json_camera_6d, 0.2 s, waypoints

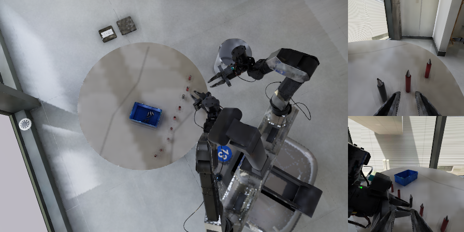R 180 -156 991, -84 45 29, -42 -89 17, 22. L 103 -113 1065, -55 -56 62, 77 -62 12, 22. Camera 1508, 0 -19 -98
{"right": {"position": [0.180, -0.156, 0.991], "rotation": [-0.339, -0.022, -0.940, -0.421, -0.890, 0.173], "gripper": 0.022}, "left": {"position": [0.103, -0.113, 1.065], "rotation": [-0.317, -0.543, -0.778, 0.774, -0.622, 0.119], "gripper": 0.022}}

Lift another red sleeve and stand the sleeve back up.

{"right": {"position": [0.180, -0.156, 0.991], "rotation": [-0.338, -0.020, -0.941, -0.421, -0.891, 0.170], "gripper": 0.021}, "left": {"position": [0.077, -0.143, 1.101], "rotation": [-0.316, -0.546, -0.776, 0.775, -0.620, 0.121], "gripper": 0.022}}
